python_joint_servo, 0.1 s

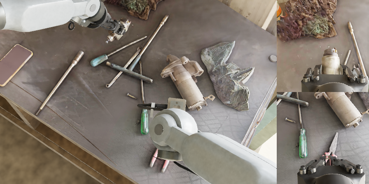R joints 32 55 -91 105 136 -21 47, 486 -68 46, 32 13 -94, 37 -93 0, 13. L joints -32 -65 105 -49 -128 31 -7, 749 252 62, 50 -8 -86, -13 -99 1, 49. Camera 143 -148 956, 41 22 -88, 47 -88 0
right.servo_j([0.556, 0.951, -1.584, 1.832, 2.365, -0.366, 0.817])
right.gripper.move(0.013)
left.servo_j([-0.559, -1.137, 1.830, -0.856, -2.233, 0.535, -0.114])
left.gripper.move(0.049)

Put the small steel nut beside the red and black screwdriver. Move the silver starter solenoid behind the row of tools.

right.servo_j([0.568, 0.881, -1.603, 1.838, 2.342, -0.380, 0.791])
right.gripper.move(0.000)
left.servo_j([-0.528, -1.160, 1.839, -0.748, -2.216, 0.566, -0.057])
left.gripper.move(0.006)
